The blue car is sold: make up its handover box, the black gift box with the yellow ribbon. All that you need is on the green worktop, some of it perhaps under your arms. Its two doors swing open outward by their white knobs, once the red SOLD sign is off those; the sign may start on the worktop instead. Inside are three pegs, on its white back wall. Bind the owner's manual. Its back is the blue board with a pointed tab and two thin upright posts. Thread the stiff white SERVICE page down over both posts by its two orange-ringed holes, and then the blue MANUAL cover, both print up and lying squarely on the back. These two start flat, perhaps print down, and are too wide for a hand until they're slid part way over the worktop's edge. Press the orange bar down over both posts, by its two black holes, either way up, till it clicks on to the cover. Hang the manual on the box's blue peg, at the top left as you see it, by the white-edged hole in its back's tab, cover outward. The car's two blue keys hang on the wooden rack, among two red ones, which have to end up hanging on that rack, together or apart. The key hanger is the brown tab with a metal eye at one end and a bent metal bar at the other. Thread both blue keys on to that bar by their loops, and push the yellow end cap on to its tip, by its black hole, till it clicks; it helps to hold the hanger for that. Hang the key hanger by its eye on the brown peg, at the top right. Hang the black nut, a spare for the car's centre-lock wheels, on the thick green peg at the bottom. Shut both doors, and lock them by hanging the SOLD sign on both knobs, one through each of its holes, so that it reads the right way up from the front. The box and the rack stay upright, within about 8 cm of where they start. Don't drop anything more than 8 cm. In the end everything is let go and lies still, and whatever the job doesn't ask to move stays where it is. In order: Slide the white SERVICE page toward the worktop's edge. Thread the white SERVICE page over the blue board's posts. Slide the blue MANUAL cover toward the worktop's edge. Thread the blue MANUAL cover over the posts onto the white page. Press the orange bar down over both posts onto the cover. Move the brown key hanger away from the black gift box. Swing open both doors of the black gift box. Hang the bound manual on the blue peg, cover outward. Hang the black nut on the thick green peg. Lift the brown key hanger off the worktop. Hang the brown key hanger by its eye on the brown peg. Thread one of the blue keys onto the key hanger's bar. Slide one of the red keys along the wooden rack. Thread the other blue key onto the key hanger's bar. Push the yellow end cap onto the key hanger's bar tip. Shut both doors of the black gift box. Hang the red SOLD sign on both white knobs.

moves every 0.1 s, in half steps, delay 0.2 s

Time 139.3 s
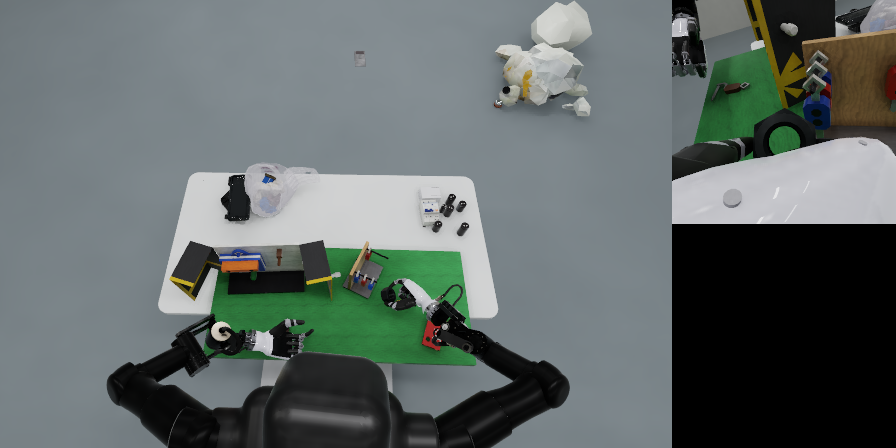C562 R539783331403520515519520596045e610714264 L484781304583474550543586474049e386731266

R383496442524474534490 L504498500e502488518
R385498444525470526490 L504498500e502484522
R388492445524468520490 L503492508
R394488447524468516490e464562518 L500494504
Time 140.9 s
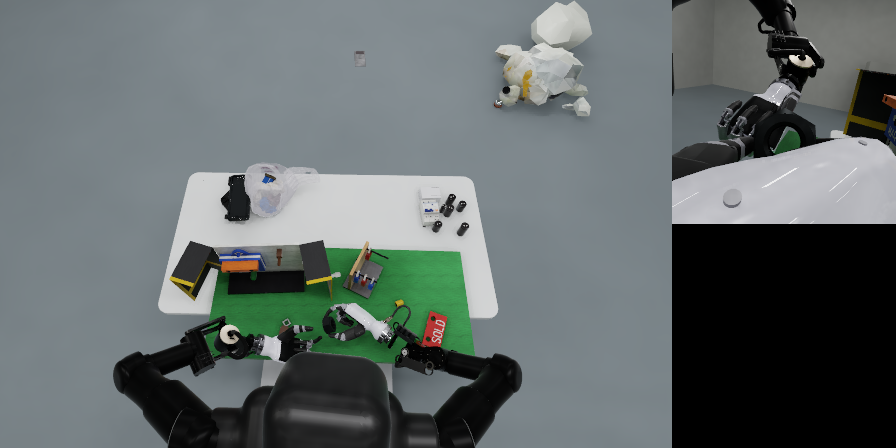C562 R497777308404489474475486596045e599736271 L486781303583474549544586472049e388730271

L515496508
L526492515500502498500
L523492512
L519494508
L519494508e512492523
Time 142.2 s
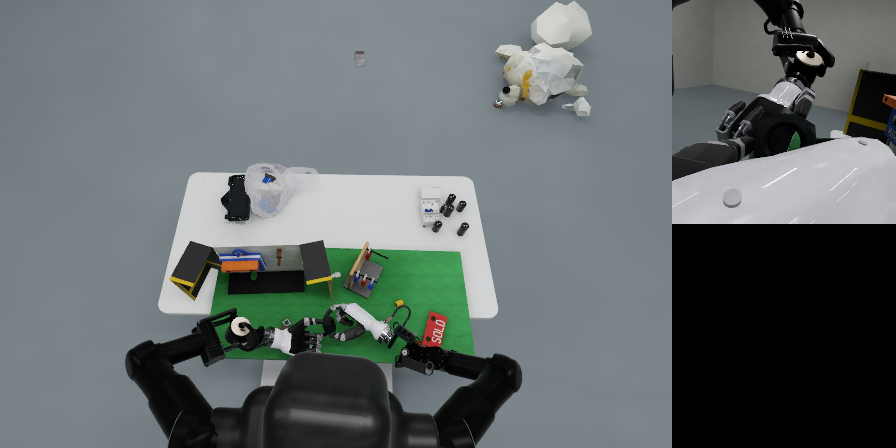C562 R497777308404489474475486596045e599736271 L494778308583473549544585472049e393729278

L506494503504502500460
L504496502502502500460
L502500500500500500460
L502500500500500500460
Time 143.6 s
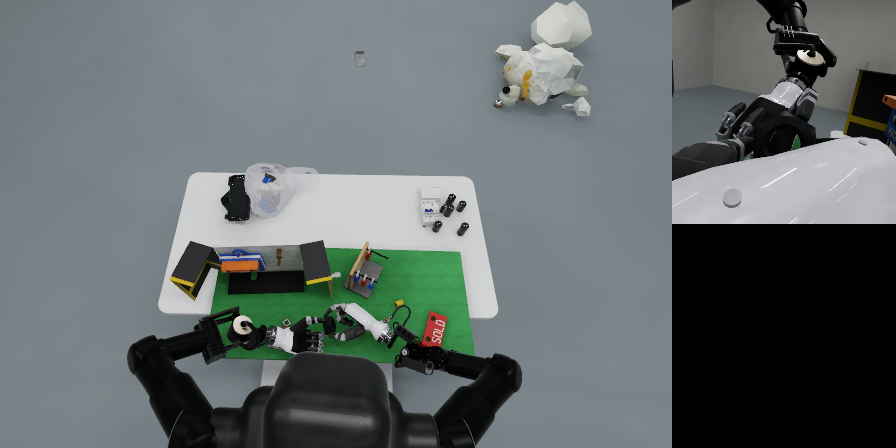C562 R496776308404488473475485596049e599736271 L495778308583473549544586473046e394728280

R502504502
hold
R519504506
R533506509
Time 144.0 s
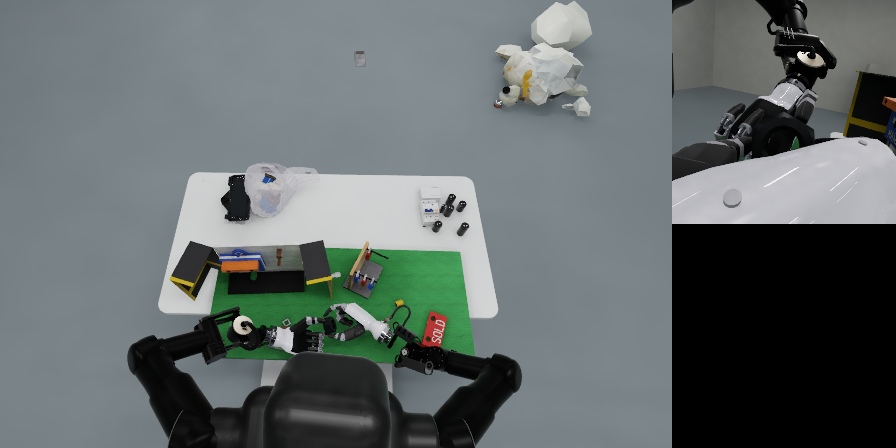C562 R497777308404488474475486596049e599736271 L495778308583473549544586473046e394728280

R537506512
R521504508
R517502506
R519500506e510506479
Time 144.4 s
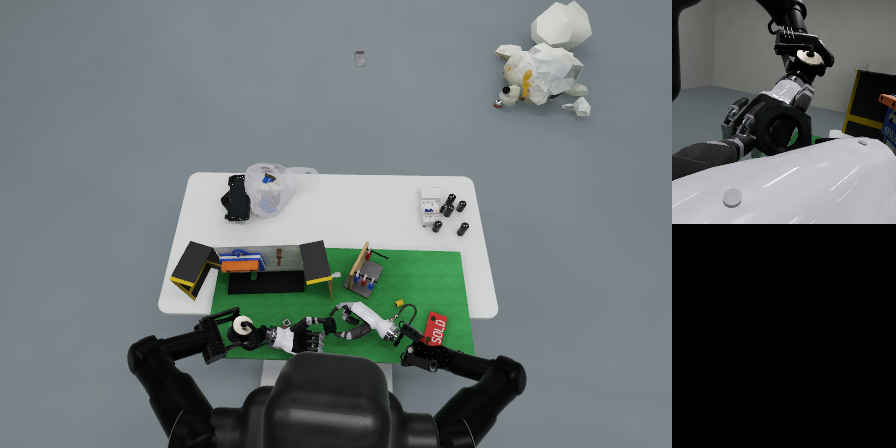C562 R502778310404488474475486596050e601735269 L495778308583473548544586472045e394728280

R519502506e512508477
R519504506
R517504504
R517502504
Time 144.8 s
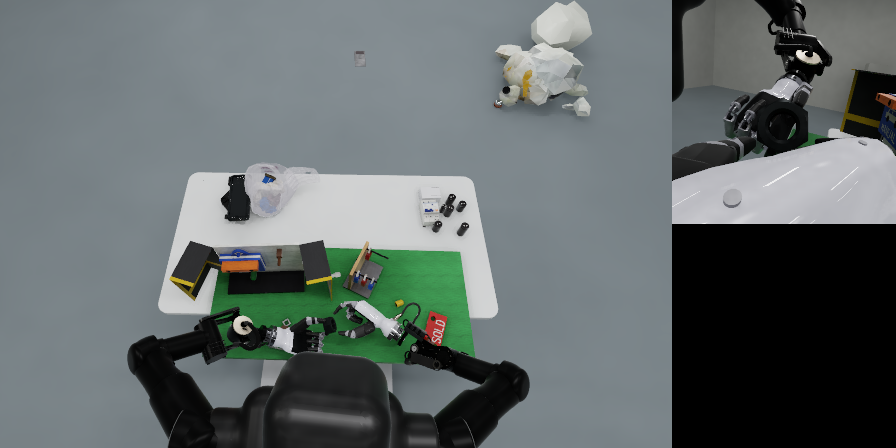C562 R505778311404488474475486596050e602735266 L495778308583473548544585472045e394728280

R515500504
R510500503
R504500502e503506488
Re503506490
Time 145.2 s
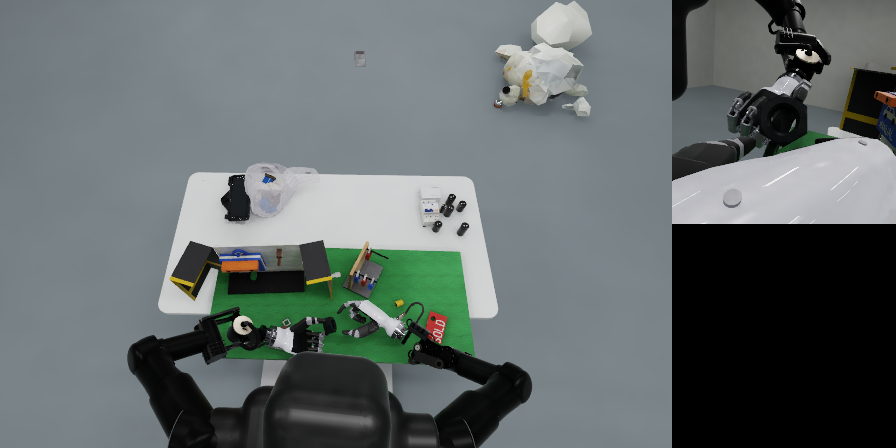C562 R507778311404488474475486596050e603735266 L495778308583473548544585472045e394728280

hold
hold
hold
hold
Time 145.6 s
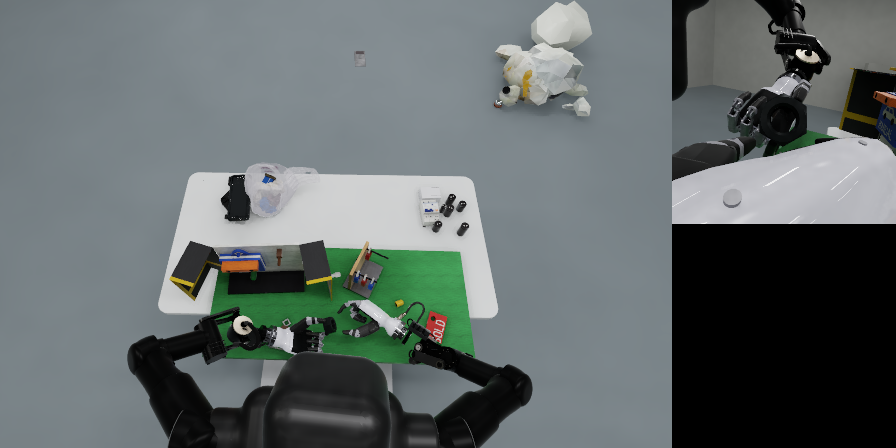C562 R508778311404488474476486596050e605734263 L495778308583473548544585472045e393728279

hold
R545496505508510495500 L464520518488486505490
R588494511515520490500 L425540534477474510490
R611502506516522482500 L394556539467462514490
R610506496516520476500 L383556538463456512490
R612508490517516468500e536444438 L379552533459452508490
R611510484514510462500e530440439 L381546531458448502490
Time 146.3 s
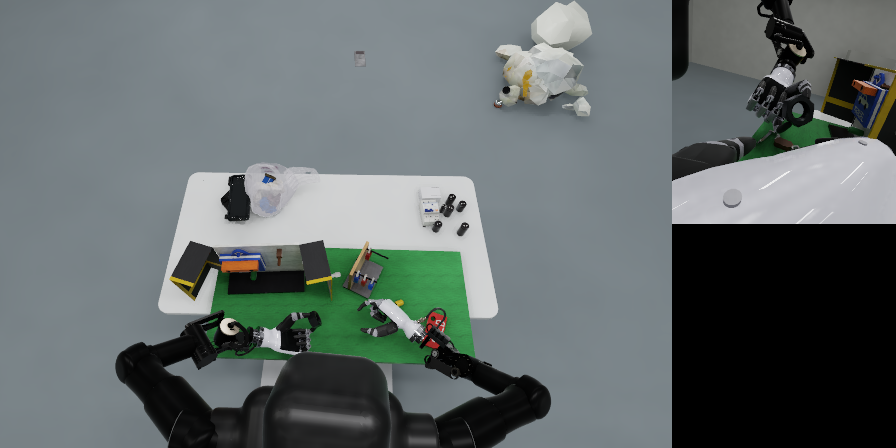C562 R527778313401502487487476596050e610727255 L478786315570491571547581465045e388726274

R605510483512508461500 L394534527457446494490
R594510480512504459500 L406528526459444490490
R553506486505502475500 L418524527464442486490
R517502494501502494500 L425526528468440483490e487514455
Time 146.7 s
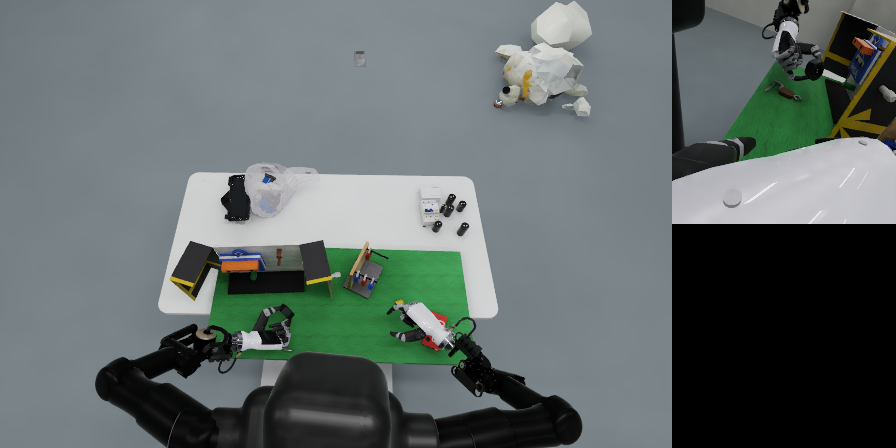C562 R548780310405531493484470594050e615716246 L457792322537514592564567464045e382724265

R498500496 L422534522472440485490e491520455
L416550509470438487490
L420550500473446493490
L431544495479456494490
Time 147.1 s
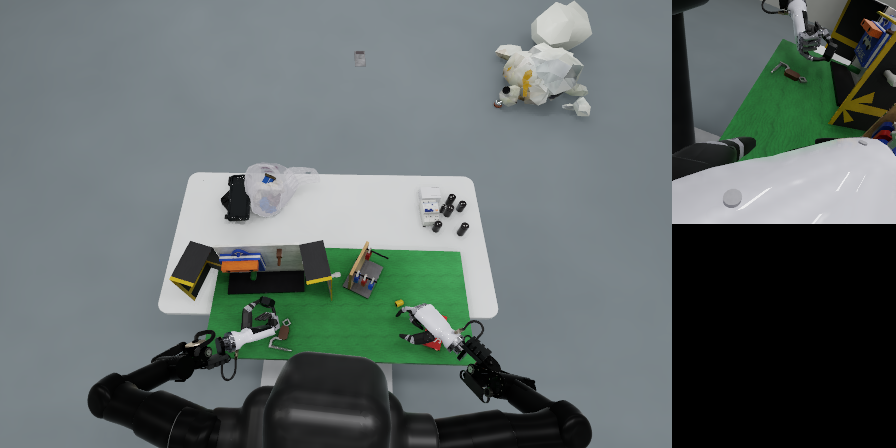C562 R550780309406533494484470594050e616712245 L440798329496531595584553486045e380725258

L463528494488476497490
Re501508492 L489512495496492500490
Re501506492
hold
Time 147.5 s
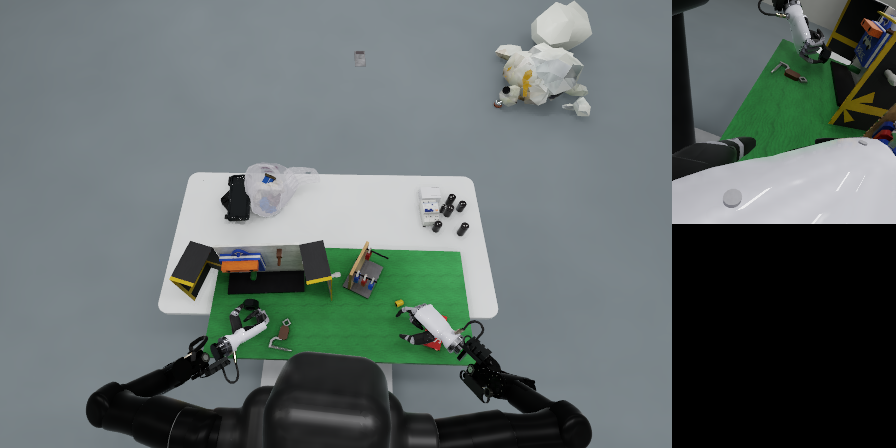C562 R550780309406533494484470594050e616712244 L432804328479540589586551498045e380727255

hold
hold
hold
hold
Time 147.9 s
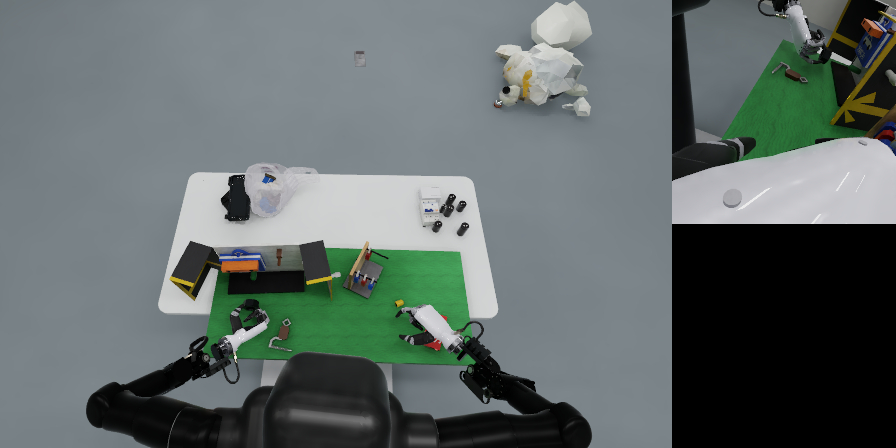C562 R550780309406533494484470594050e616713244 L432804328479540589586551498045e380727254

hold
L500502520
L498502542
L496498557504502502490
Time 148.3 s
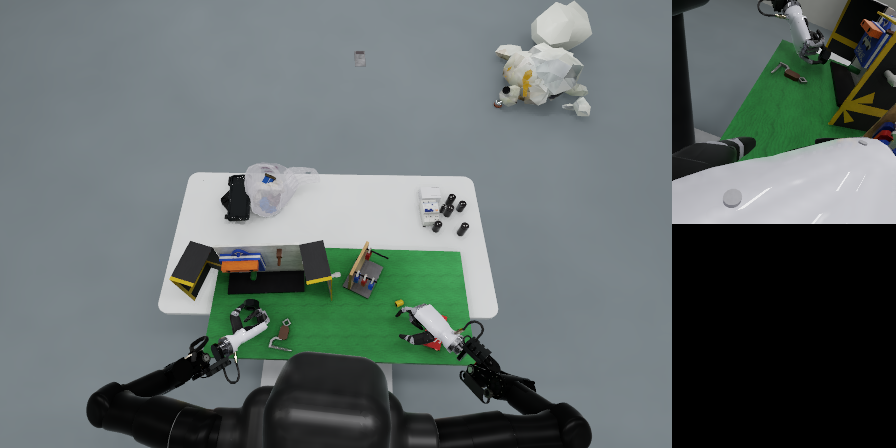C562 R550780309406533494484470594050e616713244 L432804329479540589586550498045e380728256

L498498557
L500498556
L502498556504500500490
L502496540
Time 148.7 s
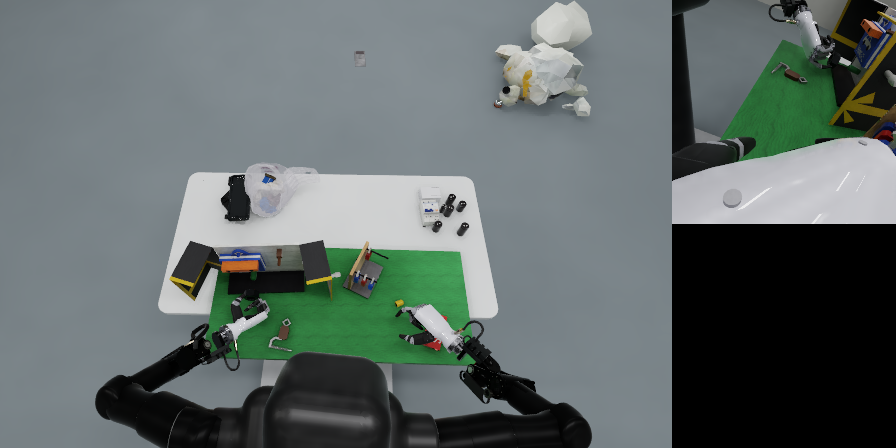C562 R550780309406533494484470594050e616713244 L431805340479539590586551498045e383730260

L503496524
L500498518
L500498518
L500498516
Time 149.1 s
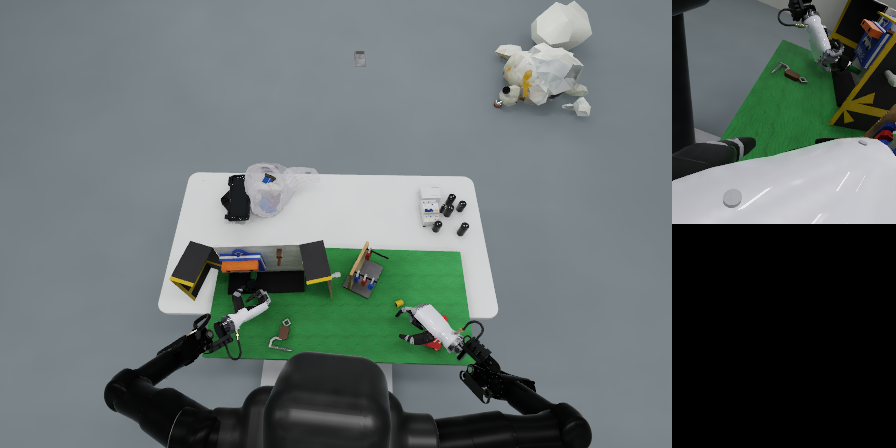C562 R550780309406533494484470594050e616713244 L431805345479538590586551498045e385731263

L499498514
L500498516
L500498516
L500500520e508512503
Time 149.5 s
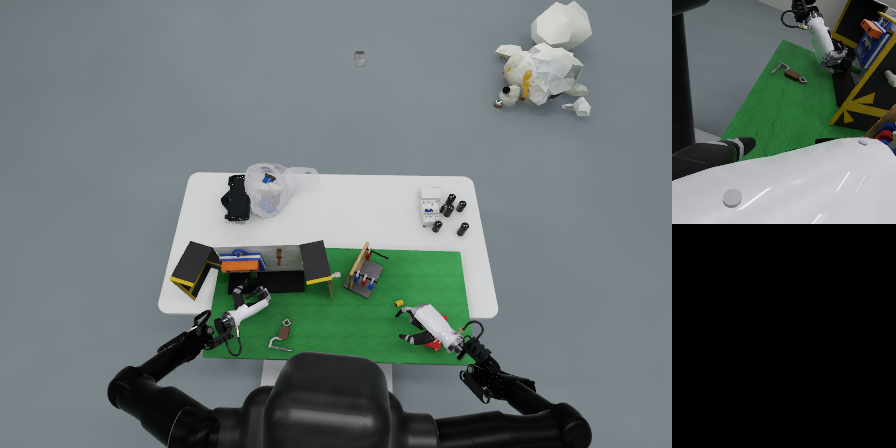C562 R550780309406533494484470594050e616713244 L431805348479538590586551498045e386732264

L499500524e513514505
L499504524
L499504526
L502500518
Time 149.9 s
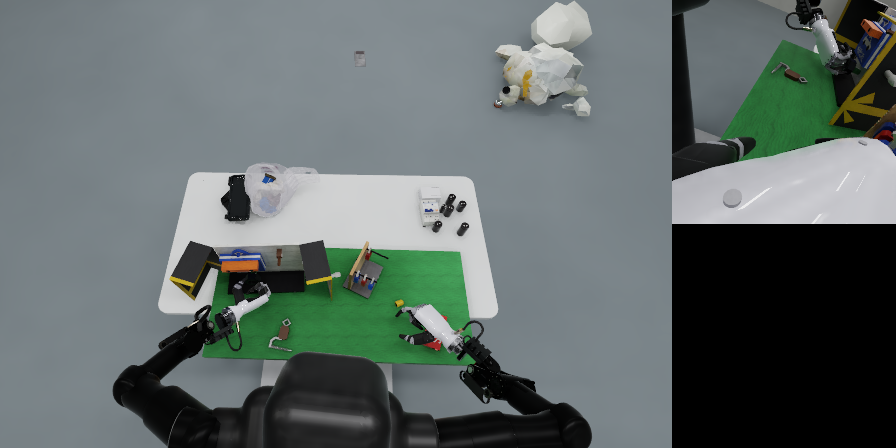C562 R550780309406533494484470594050e616713244 L431805352479538590586551498045e388734265

L502498516
L502500516
L500498518
L501498512
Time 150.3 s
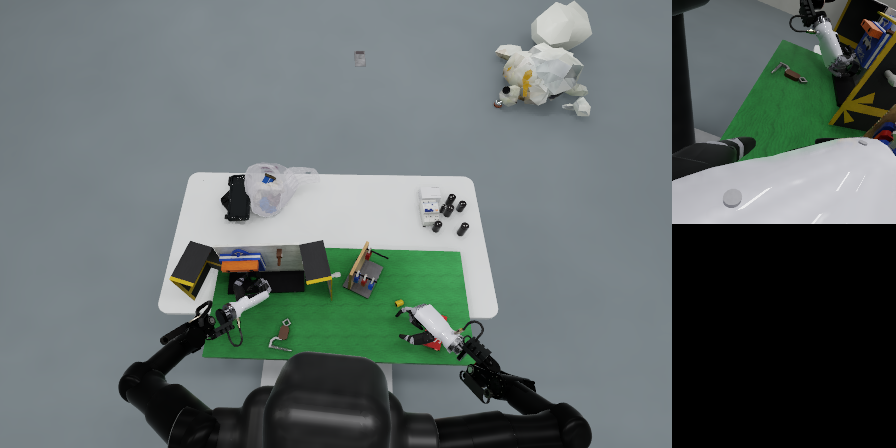C562 R550780309406533494484470594050e616713244 L431806355479538590586551498045e389735267

L501502506
L500506504
L500506502
L500506500
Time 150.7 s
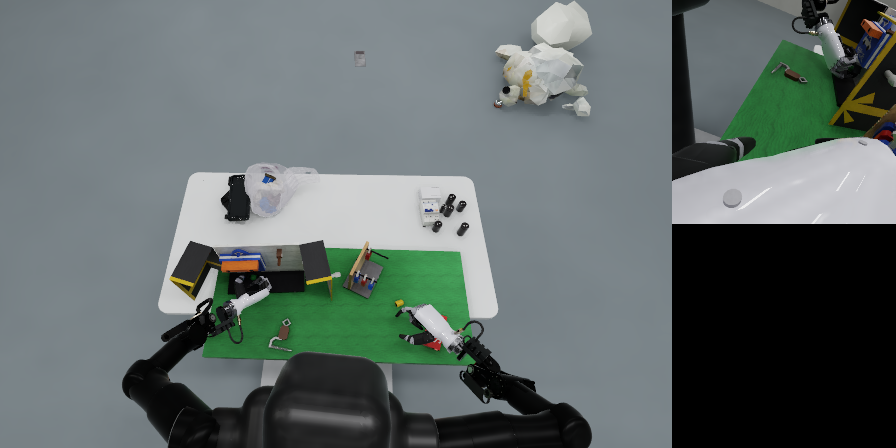C562 R550780309406533494484470594050e616713244 L431806357479538590586551499045e391736268

L500510500
L500510498
L500510496
L500508496
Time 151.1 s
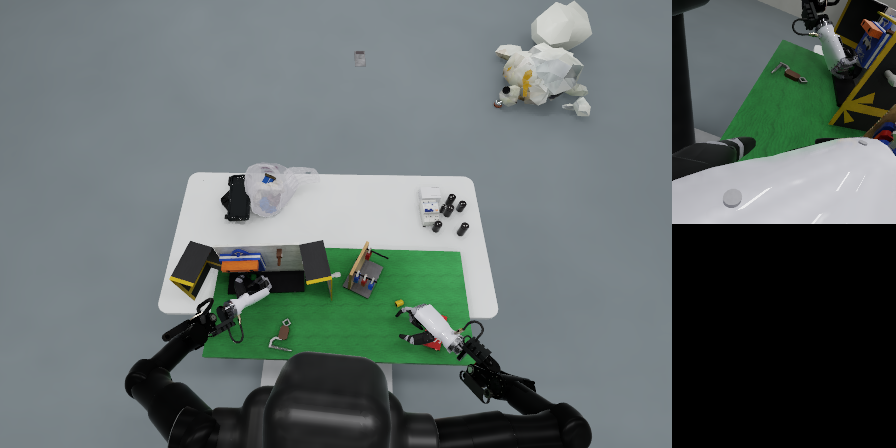C562 R550780309406533494484470594050e616713244 L431807357479537591586551499045e391737269

L499508494
L499508494
L499508494
L499508494
L500508496
L500508496
L499508494
L499508494
L499508494
L499508494
L499508494
L499502494498500500514
L499496494498500500514
L499496494498502500513
hold
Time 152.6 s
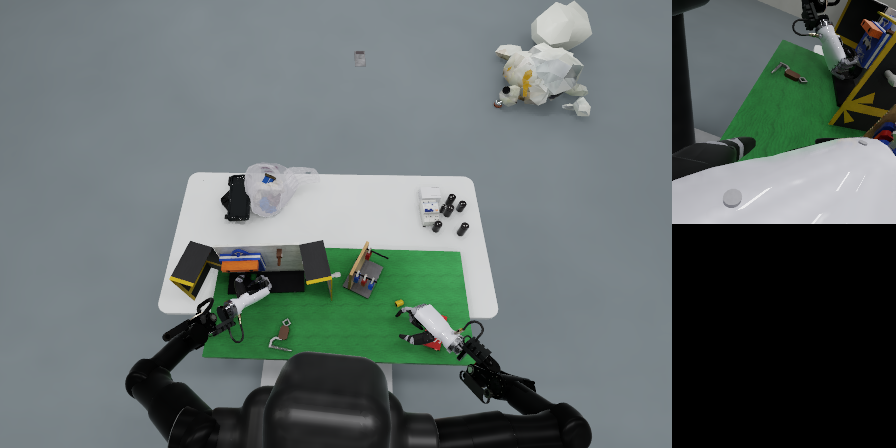C562 R550780309406533494484470594050e616713244 L431807357479537590586551499047e391737269

L498496502
L498496502
L498496502
L498496502
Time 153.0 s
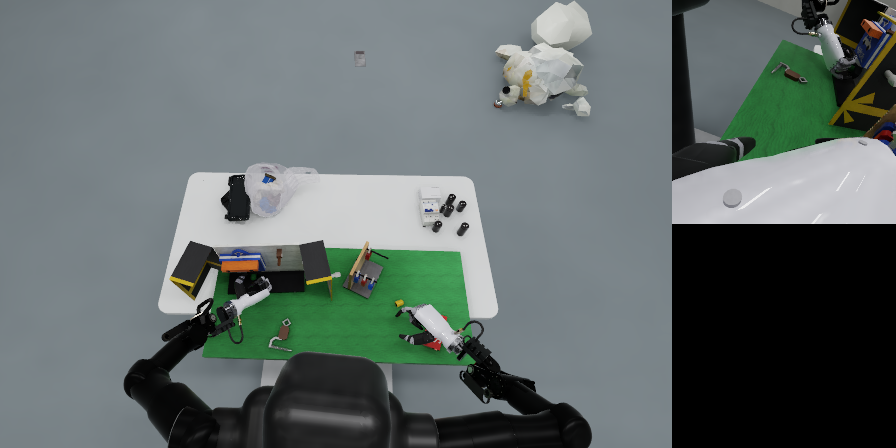C562 R550780309406533494484470594050e616713244 L431806357480538590586551498048e391736268

L498498502
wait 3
R453492511500492496500 L500500478
R406484522501484494500 L501500456
R373478517500480500505 L498504442
R369490502494480503505 L496506440
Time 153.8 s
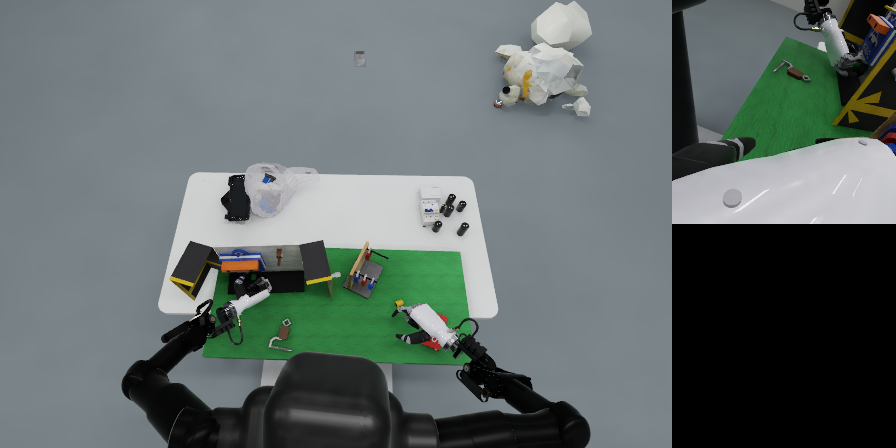C562 R541780311407536489478472593050e615716247 L432806353480537591586550498048e389735267

R366500486488478503500 L496504462
R367508478486478501500 L496504484
R370516471486478499500 L504480483515508506500
R372520469486478497500 L513458470530518513500
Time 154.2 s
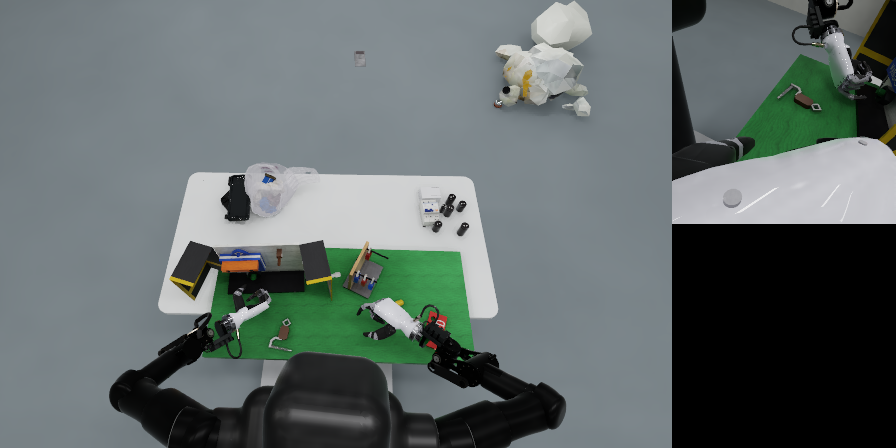C562 R516781309410535474465479591052e610726258 L431806346480538590586551498048e385733261

R374530471487480491500 L518444458536526516500
R376536473489482487500 L517436456542528520500e478480464
R379546481492486481500 L517434456542528520500e480482464
R382556488494490477500 L517442450538526518500
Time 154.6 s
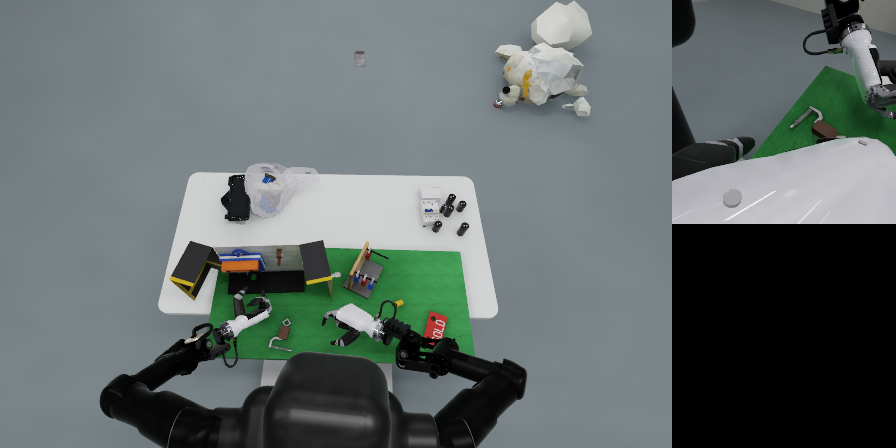C562 R490787303417537458452491587052e596738271 L436794340495509599579562498048e382730258

R391564512501498472500 L514446458536524516500
R399570533507504469500 L513452466532522515500
R423556548513510472500 L506474481517512508500
R443542554516514476500 L499492494
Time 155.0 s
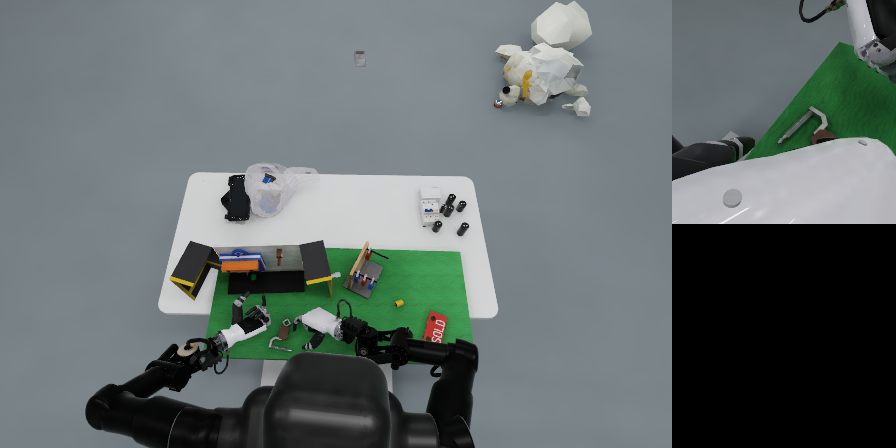C562 R469801305426552457451502587052e575746283 L440783331514483598571571502048e379726254

R472520535509510487500
R489504509
hold
R502502504
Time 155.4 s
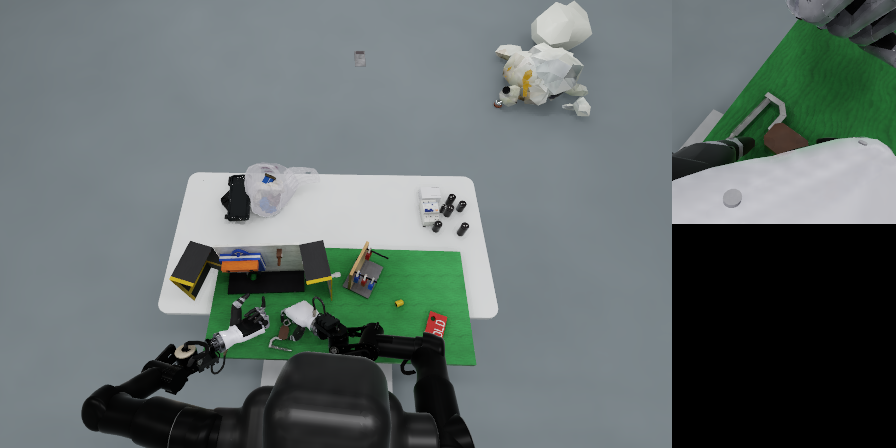C562 R462806312430562465456501590052e560748286 L440782330515482597570572503048e379725253

R502502504
R500502504
hold
hold
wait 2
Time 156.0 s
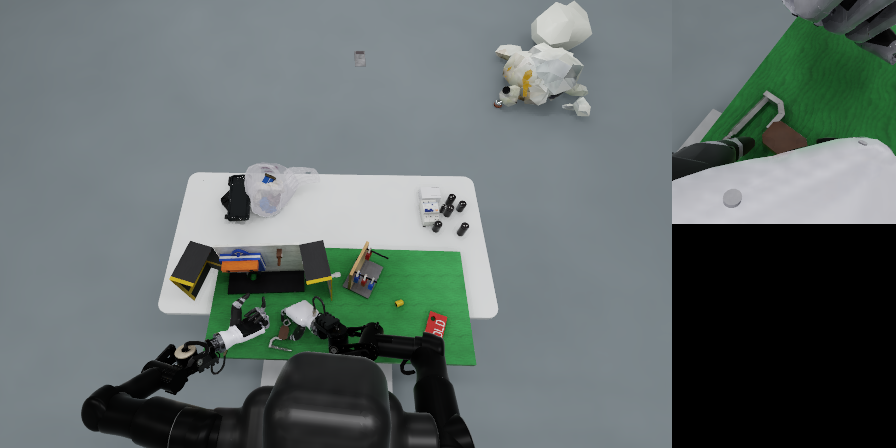C562 R462806312430562465457501590052e560748286 L440782330515482597570571503048e379725253

R496512498
R494522497
R495522494
R495520494
R496518496
R498518496
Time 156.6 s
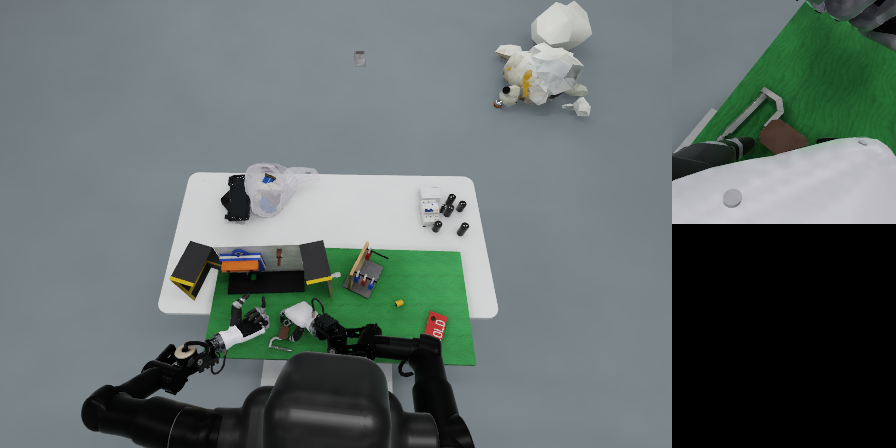C562 R461810312430562466457501590052e558749285 L440782330515482597570571502048e379725253

R498516496
R498514496
R496512496
R496514496
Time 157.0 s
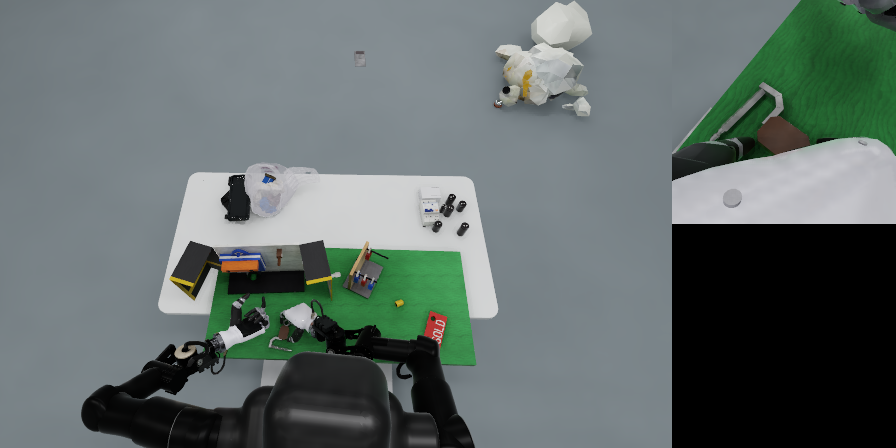C562 R460813312430562466457501590052e557750284 L440782330515482597570571503048e379725253

R498510496500500500460
R500504496500500500460
R500502498500500500462
R500502498500500500462
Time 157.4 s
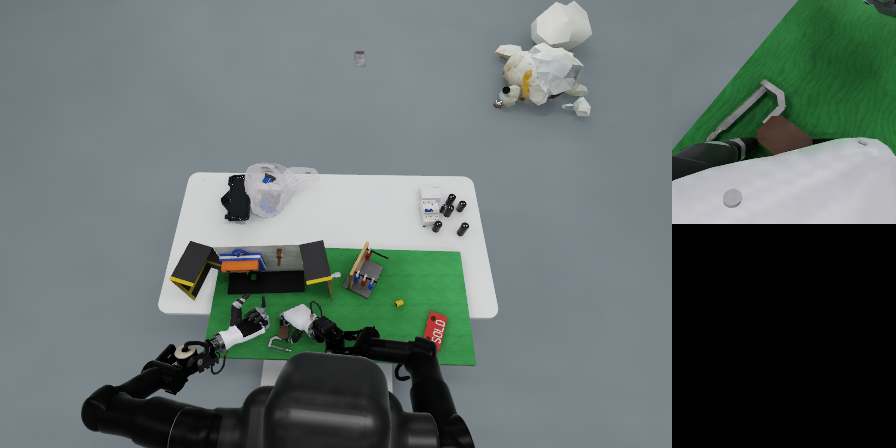C562 R460814311430562466457501590043e556751284 L440782330515482597570571503049e379725253

R500502498500500500462
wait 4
R502480498
R502460498
R499446506
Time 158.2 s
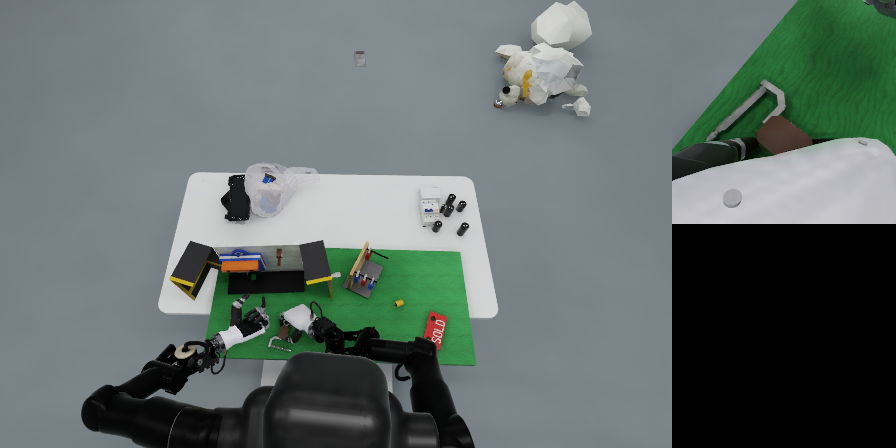C562 R460814310430563465457501590043e556750284 L440782330515482597570571503049e379725253

R501446508
R506456499491506513490
R509466491481512526490
R521472492476518535490
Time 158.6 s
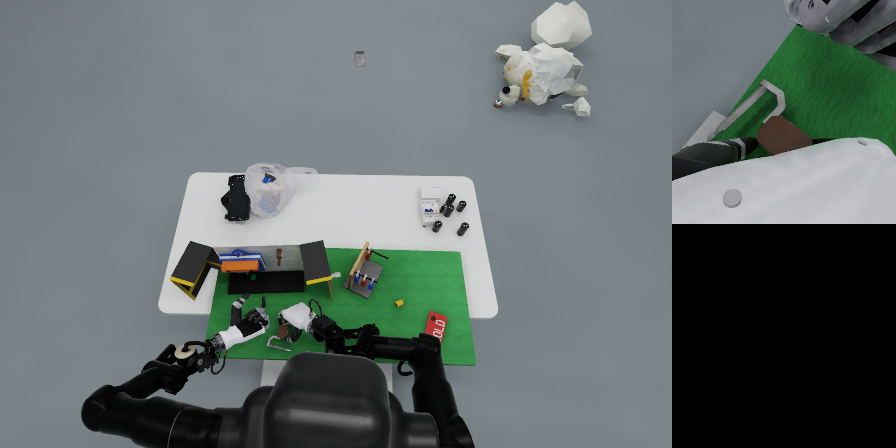C562 R460804310427559465457502590043e560749285 L440782330515482597570571503049e379725253

R526468495476520537490
R520482502486514522490e537504484
R508494503497504506490e512494501
R500494502
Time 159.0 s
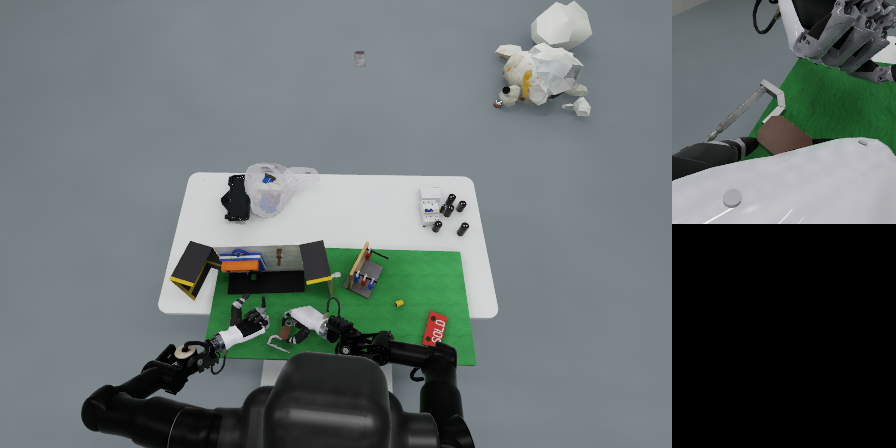C562 R463800308413536467467509594043e568752281 L440782330515482597570571503049e379725253

R500494504
R502496504
R502496504
hold
hold
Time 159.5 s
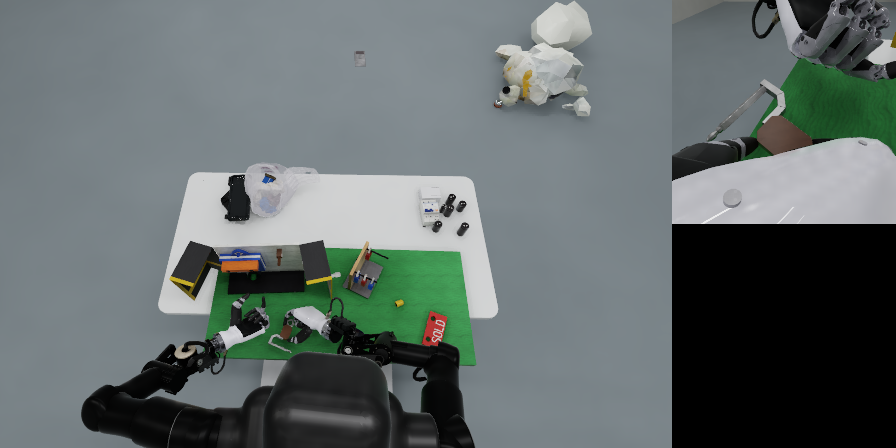C562 R464799309413536466467508594043e569751281 L440782330515482597570571503049e379725253

R498498496496502502490e502504496
R494494485487506509490e503514486
R490490467472510517490e507528469
R487482457457516527490e511540453
R489474455447522536490e513546436
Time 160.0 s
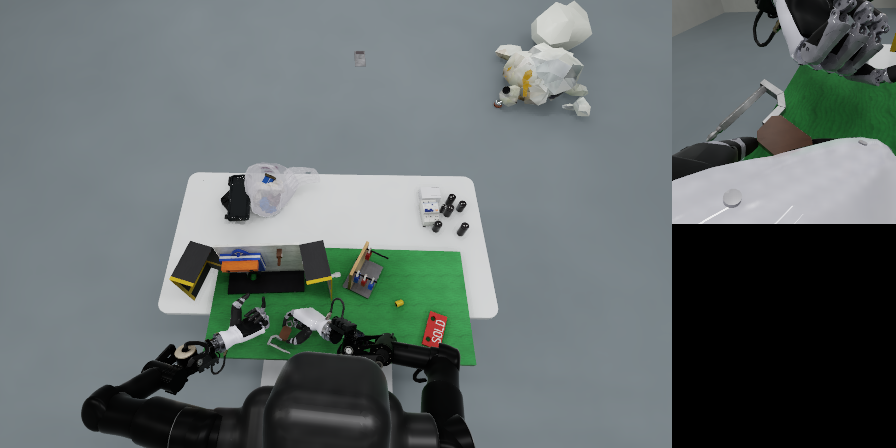C562 R462798305410527466469515594043e570754277 L440782330515482597570571503049e379725253

R494464458440528543490e514550420
R505456469435532547490e514550406
R518450484433536549490e513544394
R538450502433542551490e512536384
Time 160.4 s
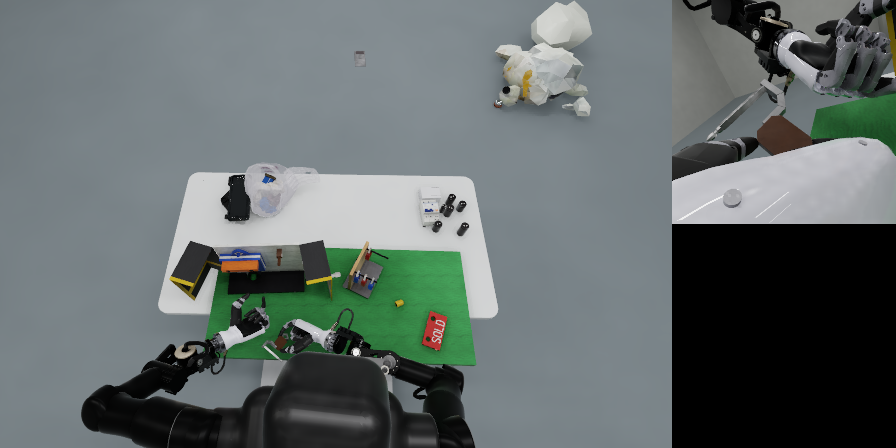C562 R461790298403487480477546586043e573763262 L440782330515482597570571503049e379725253

R558456518433546553490e509526376
R580468530437550551490e505514373
R600480536445552546490e503502375
R614490534450552543490e501490379
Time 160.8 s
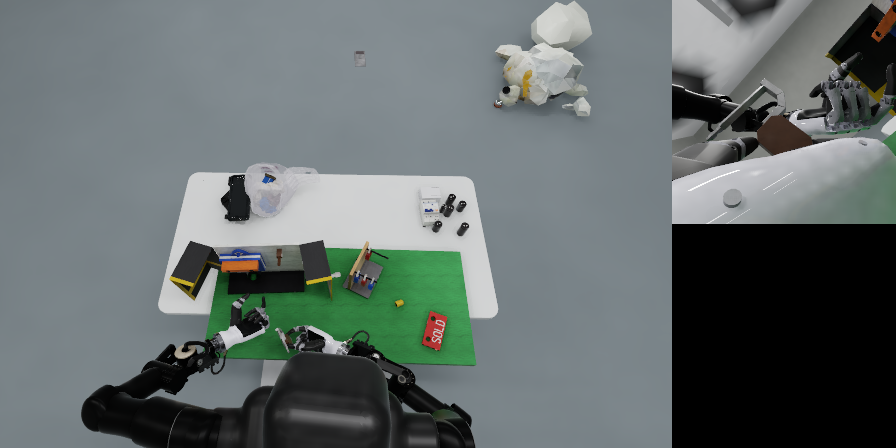C562 R472780301416452525477574564043e574768240 L440782330515482597570571503049e379725253

R622502529456552537490e498482388
R621512519463548530490e495474400
R616516512470542523490e495472414
R599516504476536517490e497472432
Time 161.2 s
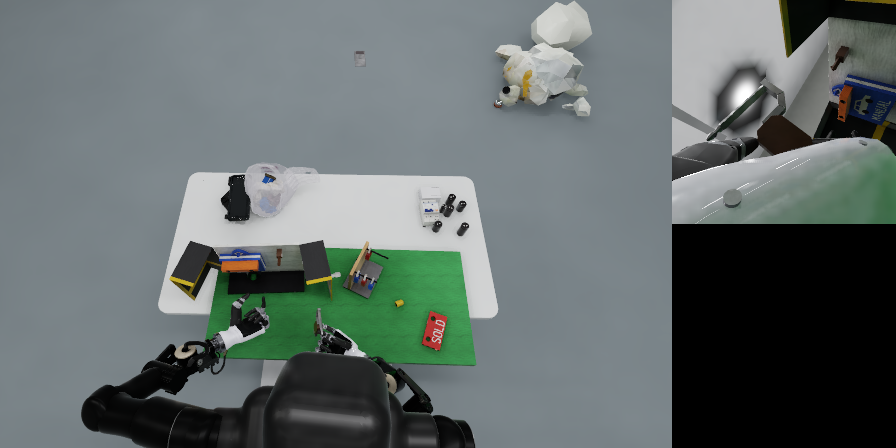C562 R496779307448447567474584547043e574766218 L440782330515482597570571503049e379725253

R574512500483526512490e497476450
R544510497491514507490e497486470
R518506498496506502490e499494488
R504502498
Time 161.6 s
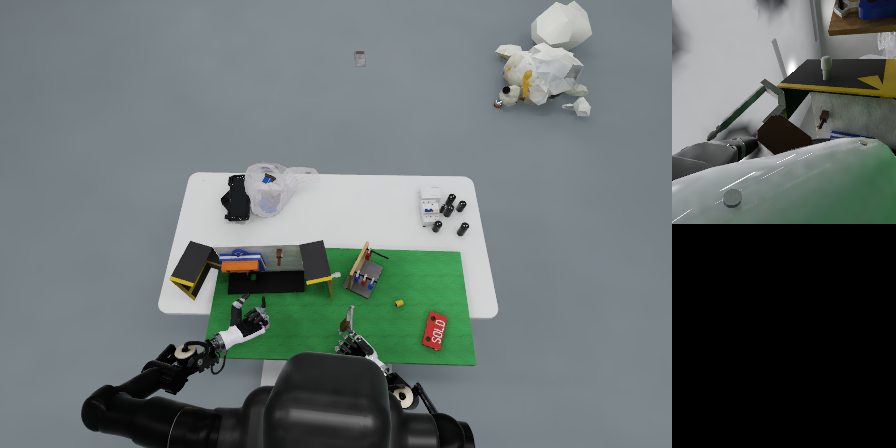C562 R511781308467452581475587542043e574762208 L440782330515482597570571503049e379725253

hold
hold
hold
hold
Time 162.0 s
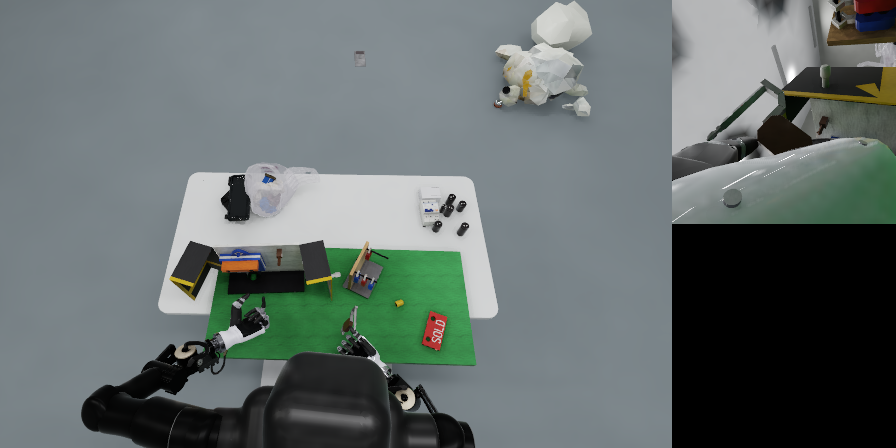C562 R512781308468452582475588541043e574761206 L440782330515482597570571503049e379724254

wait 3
L541486484507518511496
L579470468512536523500
L589466463520542534500
L580474459527544543500
L566486463533542547500
L555492470537540546500
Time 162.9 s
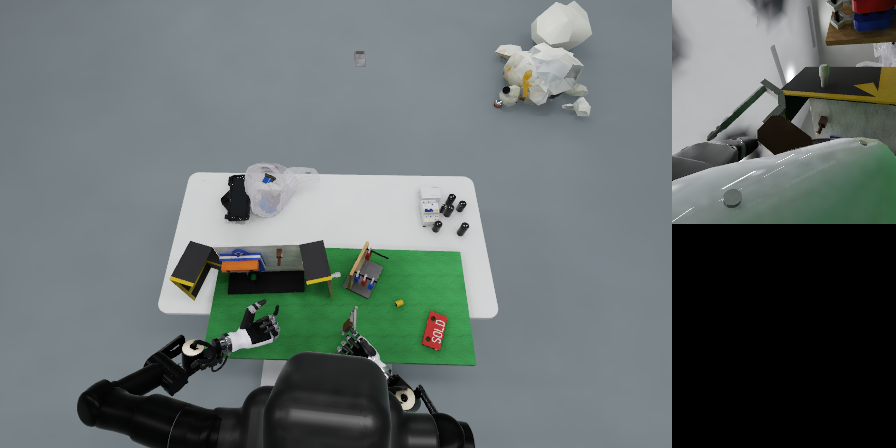C562 R512781308468452582475588541043e574761206 L456778321547478585550586494049e378721257

L544498475541536544496
L538500482545534544500
L535500486547532541500
L537496490548532537500
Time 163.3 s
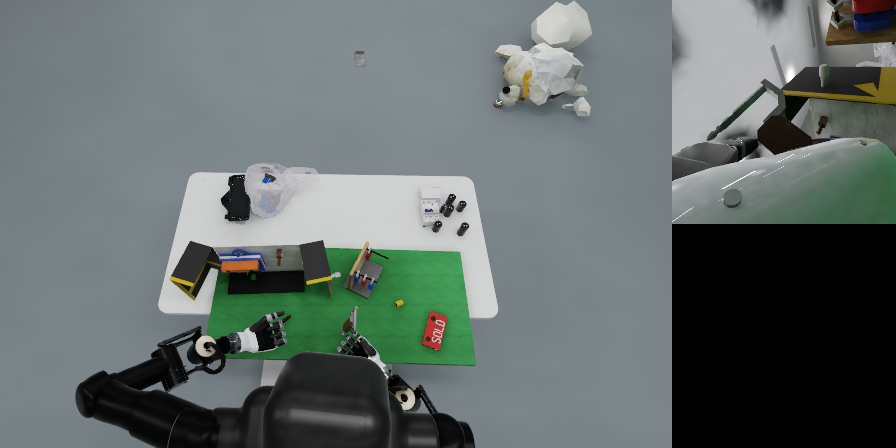C562 R512781308468452582475588541043e574761206 L465779314576479562518598512046e378718260

L540494494552534533500e510514515
L540492496553534529500e512518515
L545496491553534525500
L550492493555538522500
